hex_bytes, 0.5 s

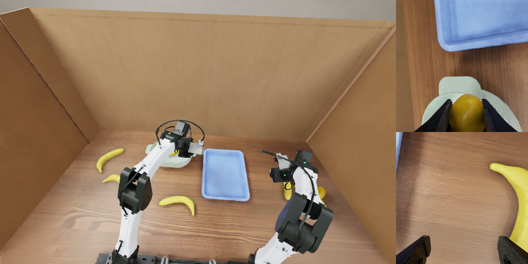R 423 760 420, -3 89 45, 100 0 8, 57. L -16 727 545, 42 84 35, -12 43 -89, 25. Camera 901, 1 72 69, 100 -2 0

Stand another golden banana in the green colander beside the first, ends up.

6B5A5E8A45FC7C49835FA4FF76F8D66F5640554FFF
